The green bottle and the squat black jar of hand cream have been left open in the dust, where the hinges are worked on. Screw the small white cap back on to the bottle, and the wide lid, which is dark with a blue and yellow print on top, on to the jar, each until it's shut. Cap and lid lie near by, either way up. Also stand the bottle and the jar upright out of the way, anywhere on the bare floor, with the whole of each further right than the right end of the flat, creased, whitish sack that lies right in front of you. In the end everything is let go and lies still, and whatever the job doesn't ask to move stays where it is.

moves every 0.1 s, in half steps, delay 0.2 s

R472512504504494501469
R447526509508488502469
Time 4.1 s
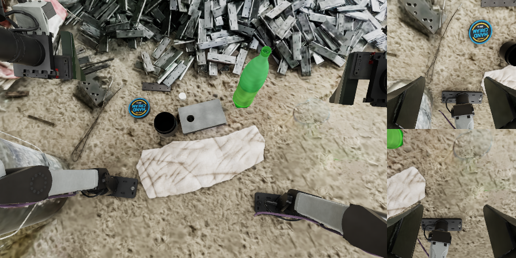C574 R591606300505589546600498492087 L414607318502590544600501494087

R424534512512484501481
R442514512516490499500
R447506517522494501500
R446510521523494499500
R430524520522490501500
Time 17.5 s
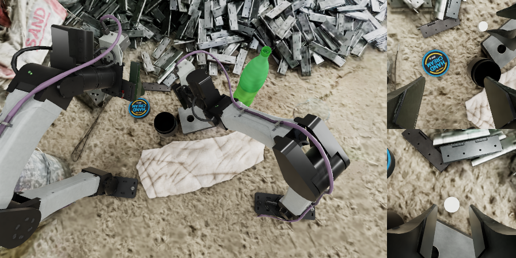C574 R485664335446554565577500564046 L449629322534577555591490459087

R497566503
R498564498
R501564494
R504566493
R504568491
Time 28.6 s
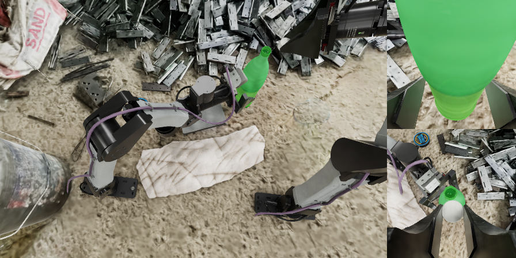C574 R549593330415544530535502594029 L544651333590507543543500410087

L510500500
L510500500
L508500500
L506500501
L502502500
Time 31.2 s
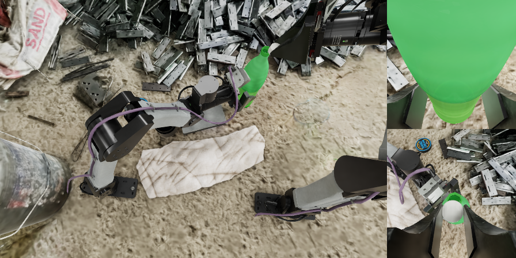C574 R545597331414540531536505593029 L546651333590508543543500410072

R485506505505498503490
R487508503
R489510504
R489514504501500496490
R489516504498500491490
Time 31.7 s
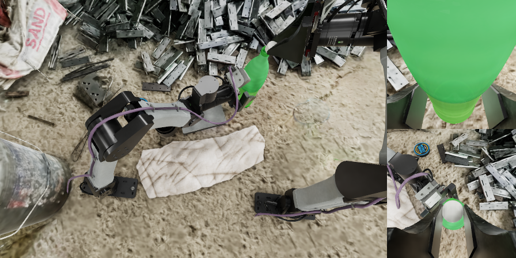C574 R543598332413536532535503594029 L546651333590508543543500410072

R489520504496500483490
R493522505493502476490
R494524507491500476490
R497530505489500475490
R499528504490500481490
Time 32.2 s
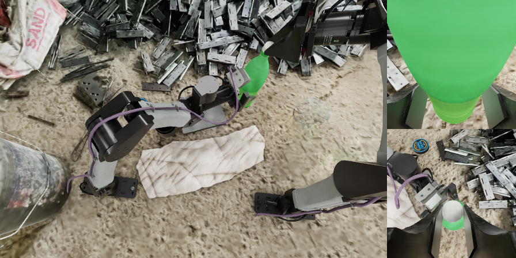C574 R541598332415542532535501593029 L546651333590508543543500410072

R500526500492500488490
R502520500495500493490
R502516502497498495490
R500516502497498495490
R500516502
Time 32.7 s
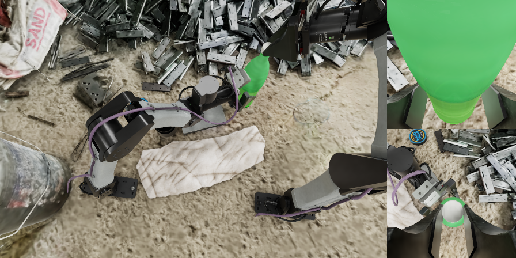C574 R541599332418548531536501593029 L546651333590508543543500410072

R499514504
R499514504
R502514502
R502514502
R502514502
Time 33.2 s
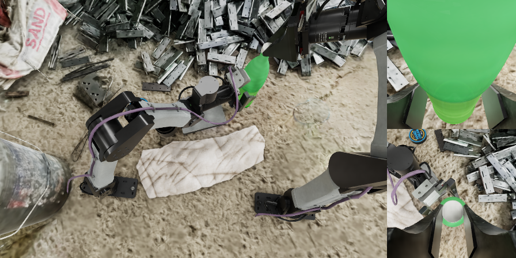C574 R541600332418549530535500594029 L546651333590508543543500410072

R502512502
R502512502
R500512502
R500512500
R500512500
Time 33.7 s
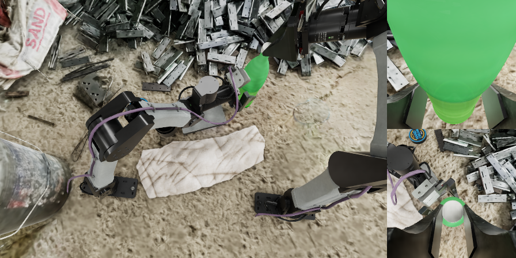C574 R541600332418549530535500594029 L546651333590508543543500410072

R500512500
R500510500
R500510500
R500510500
R500510500
R500510500
R502514502496518499490
R501516504496534499490
R503514505497550497490
R505514507492558498490
R504518509487564501490
R506518509487564503490
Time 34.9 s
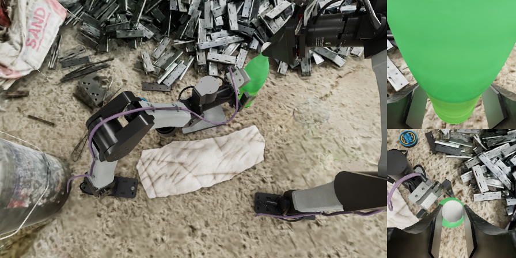C574 R541600333421547539543496590029 L546651333590508543543500410072

R507518508487566503490
R507518508487566505490
R509518506489566506490
R509518504490564508490
R510518502492564509490
